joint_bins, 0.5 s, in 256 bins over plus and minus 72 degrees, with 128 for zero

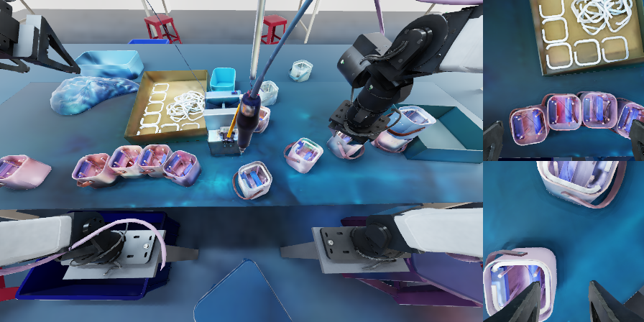R joints 14 78 58 -62 16 58, 253 -294 146, 20 -23 -95, -72 -70 2, 35. L joints 12 73 91 -78 5 12, 275 352 321, 49 1 -87, -1 -100 -2, 90. Camera -23 -1 457, 54 -2 -84, -2 -100 1

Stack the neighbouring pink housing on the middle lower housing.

137 132 116 143 128 134 101 128 128 128 128 128 128 255
